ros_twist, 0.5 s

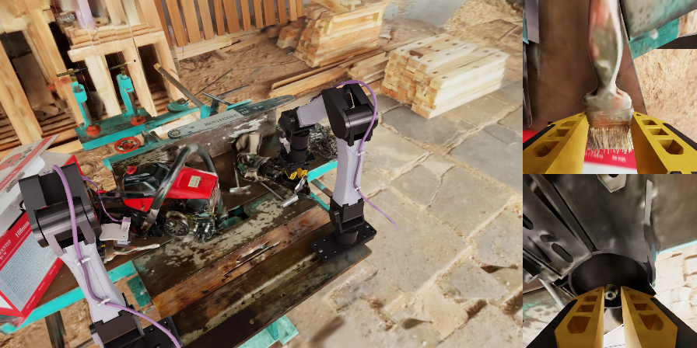R 292 -340 34, 5 -1 -100, -23 -97 0, 16. L 304 314 25, 1 2 -100, -95 30 0, 46. Camera -432 224 837, 65 -38 -66, -51 -86 0

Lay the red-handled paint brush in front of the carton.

right_twist: {linear: {x: -0.001, y: 0.000, z: -0.001}, angular: {x: 0.00, y: 0.00, z: 0.00}}
right_gripper: {position: 0.000}
left_twist: {linear: {x: 0.000, y: -0.001, z: 0.000}, angular: {x: 0.00, y: 0.00, z: 0.00}}
left_gripper: {position: 0.000}
